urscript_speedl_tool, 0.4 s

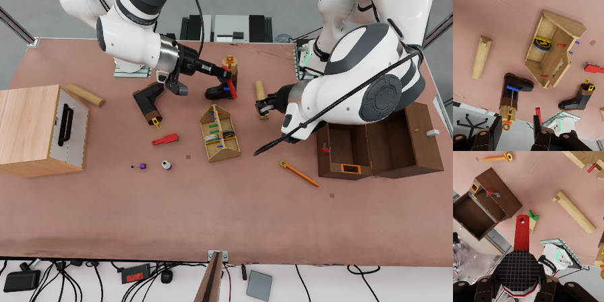R -7 543 459, 81 57 15, -51 54 67, 48. L 119 534 349, -32 80 51, -85 -2 -52, 42. Camera 936, 0 95 32, 100 0 0

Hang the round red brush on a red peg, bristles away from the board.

speedl(in_tool([-0.007, 0.026, 0.040, -0.41, 0.24, -0.54]), a=5) # right
rq_move(230) # right
speedl(in_tool([0.000, 0.000, -0.001, 0.01, 0.01, 0.01]), a=5) # left
rq_move(135) # left
